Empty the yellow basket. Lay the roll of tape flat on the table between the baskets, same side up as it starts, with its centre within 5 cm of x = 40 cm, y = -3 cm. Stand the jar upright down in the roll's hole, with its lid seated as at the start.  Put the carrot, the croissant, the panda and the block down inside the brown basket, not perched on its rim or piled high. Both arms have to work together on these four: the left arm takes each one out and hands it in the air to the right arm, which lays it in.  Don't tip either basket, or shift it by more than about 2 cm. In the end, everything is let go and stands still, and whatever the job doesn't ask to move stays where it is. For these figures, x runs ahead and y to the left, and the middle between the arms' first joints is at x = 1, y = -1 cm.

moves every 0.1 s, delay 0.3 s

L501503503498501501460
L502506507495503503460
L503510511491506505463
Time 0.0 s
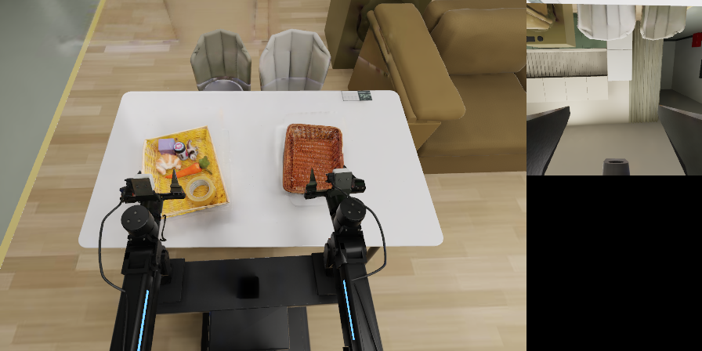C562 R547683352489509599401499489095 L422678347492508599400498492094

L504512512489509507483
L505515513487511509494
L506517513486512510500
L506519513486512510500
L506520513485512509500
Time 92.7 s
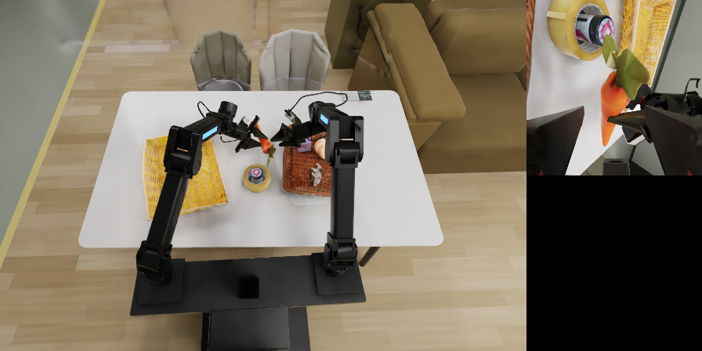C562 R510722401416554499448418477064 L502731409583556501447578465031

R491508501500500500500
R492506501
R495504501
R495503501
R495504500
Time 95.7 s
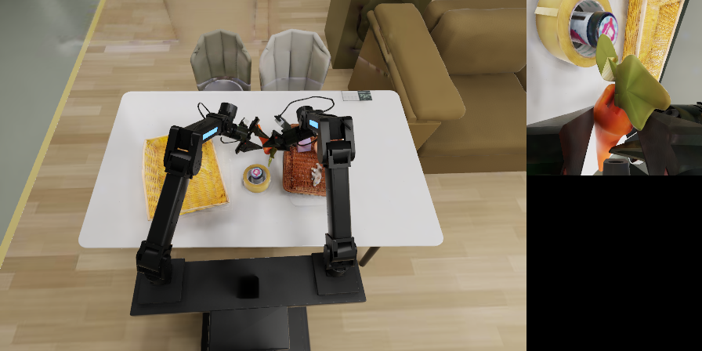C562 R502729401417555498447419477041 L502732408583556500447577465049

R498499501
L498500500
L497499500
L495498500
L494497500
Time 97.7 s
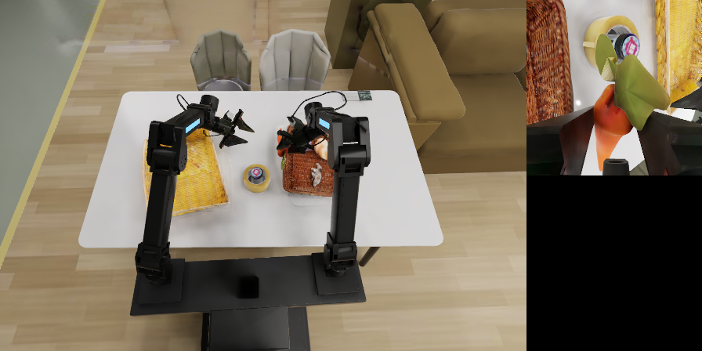C562 R517724394442581507419442501040 L487721407582557502447577465049

R526503489494513480490 L487489494500502500500
R526506488493513480490 L487489494
R526508488493513480490 L487489494
R524512489494511483490 L487489495
R522515490496509486490 L488489495
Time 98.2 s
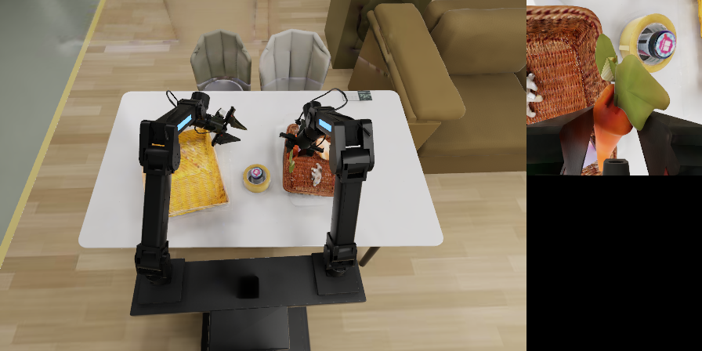C562 R527725391468594509408467520040 L480716406582557502447577465049

R519524492497505491490 L490491494
R516532495499503494490 L491491495
R512534498500501496490 L493492496
R508530500501501497490 L494494496
R506522501502500497490 L497495496
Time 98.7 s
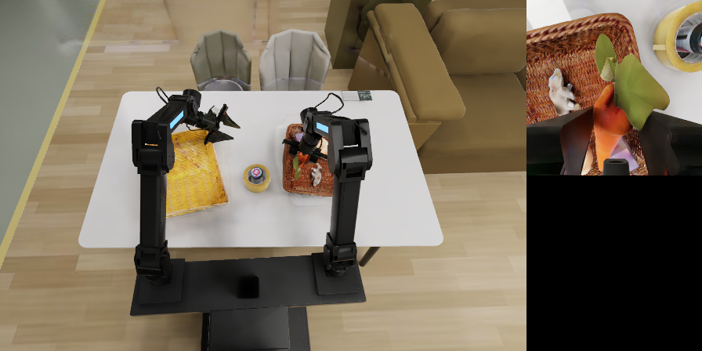C562 R534733387486599505407485533040 L475711404582558502446577466049

R506518501501500497490 L498496497
R506516501501500497490 L499497497
R506514500500500497490 L498497498
R507511500 L498497498
R506509500 L499497498
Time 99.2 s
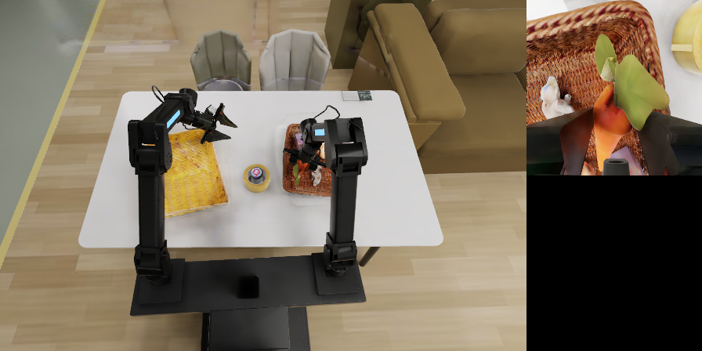C562 R535746387487599505407486534040 L472709404582558501446577466049

R506507501501500497490 L500497498
R506507500501500497490 L500497498
R506508500500500497490 L500497498
R506509498500500497490 L499498499
R506506499500500497490
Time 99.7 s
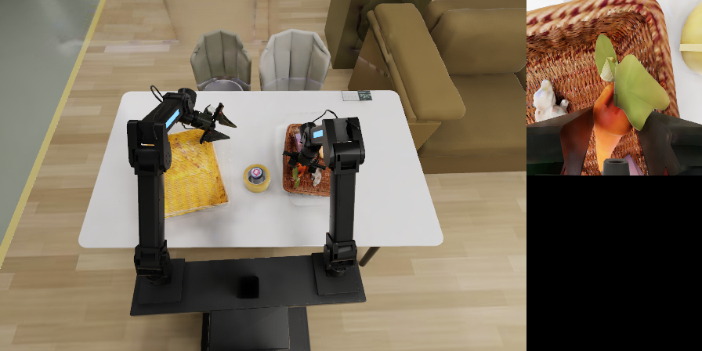C562 R535750387487599505407486534040 L472709403582557501446577466049

R506502500500501497490
R506501499500501497490
R506500499500500497490
R506500499500500497490
R506500499500500497490
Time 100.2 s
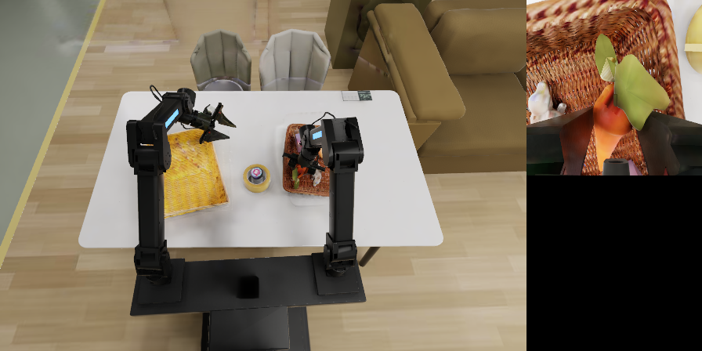C562 R535753387487599506407486533040 L471708403582557501447578466049

R505500499
R504500499
R502500499
hold
hold
hold
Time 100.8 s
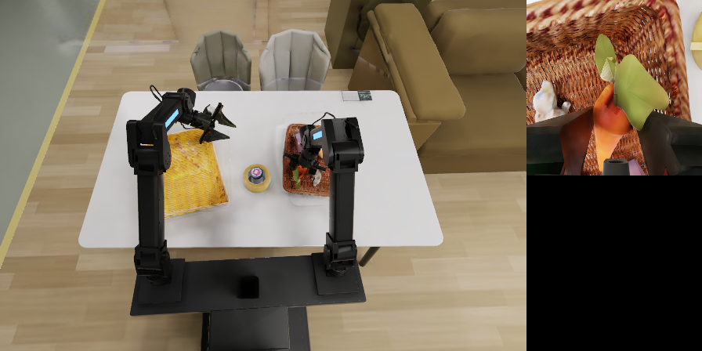C562 R536753387489599506407488534040 L471708403582557501447578466049

hold
R500499500500500500518
R500499501500500500518
R500500500500500500515
hold
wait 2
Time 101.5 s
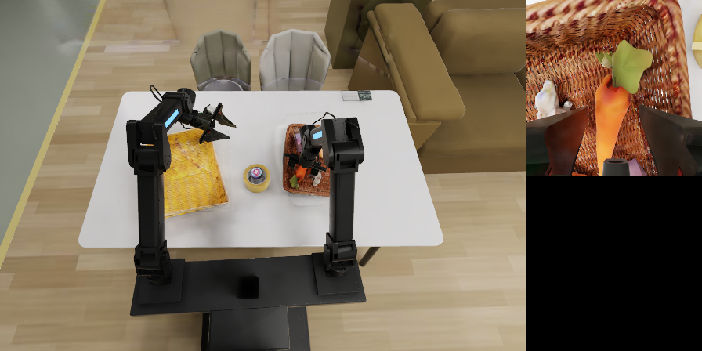C562 R536753387489599506407488534055 L471708403582557501447578466049

hold
R500499500
hold
R501488500
R502478499
R504462497
R505453495
R512451489
R517453484
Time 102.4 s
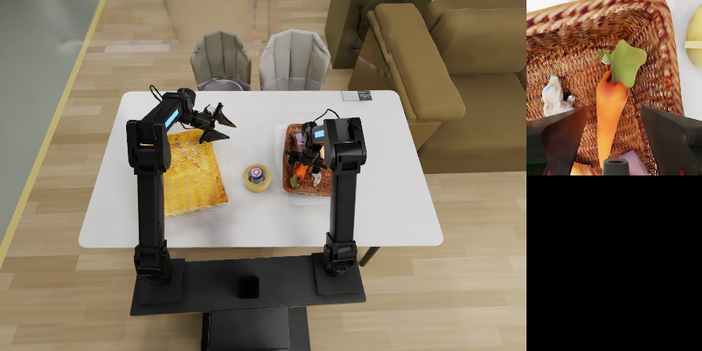C562 R537747387489599506407488534057 L471708403582557501447578466049

R519458482
R519461481
R512473485
R508482489
R502493495
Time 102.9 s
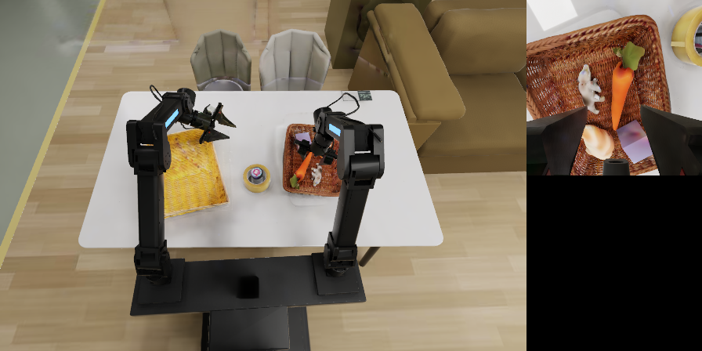C562 R545724382490599507407488534057 L471708403582557501447578466049

R500497498
R498499500
R498499501
R498499501
R498499501
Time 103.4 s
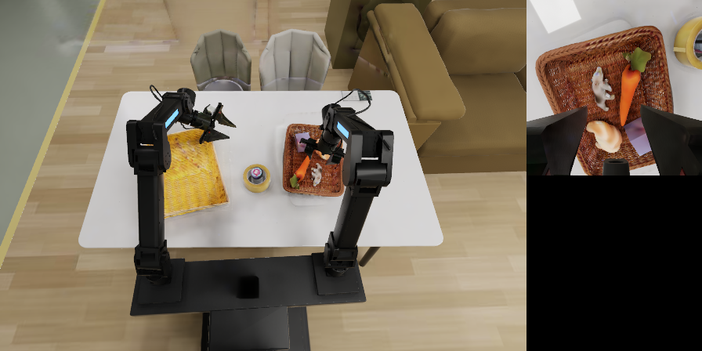C562 R548718379491599506406489534057 L471708403582557501447578466049

R498499501
hold
hold
hold
hold
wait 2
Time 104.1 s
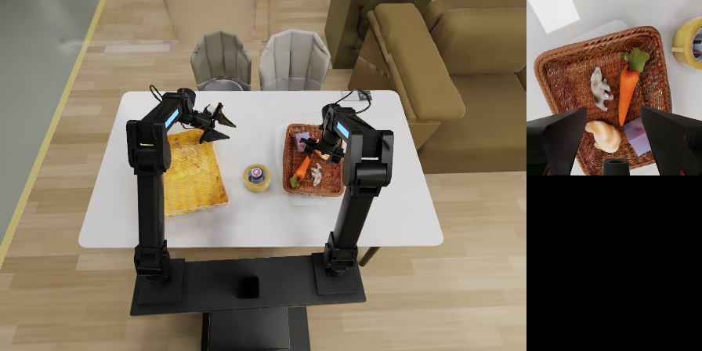C562 R548718379490599506407488534057 L471708403582557501447578466049

hold
hold
hold
hold
hold
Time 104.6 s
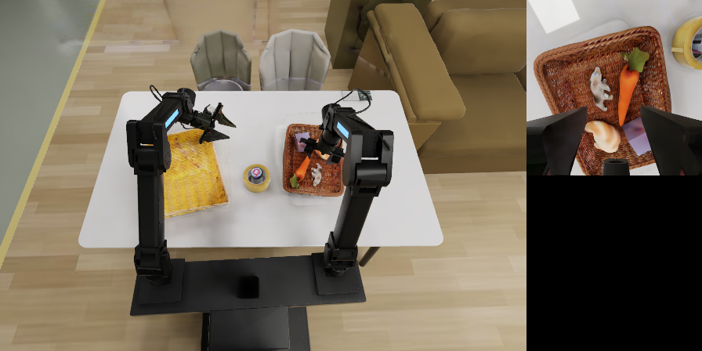C562 R548718379490599506407488533057 L471708403582557501447578466049

hold
hold
hold
hold
hold
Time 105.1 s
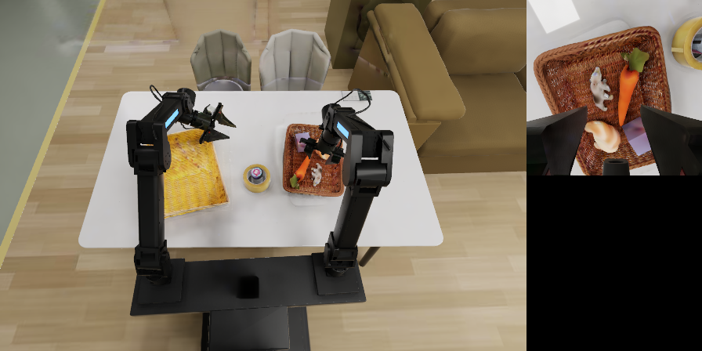C562 R548718379490599506407488533057 L471708403582557501447578466049

done
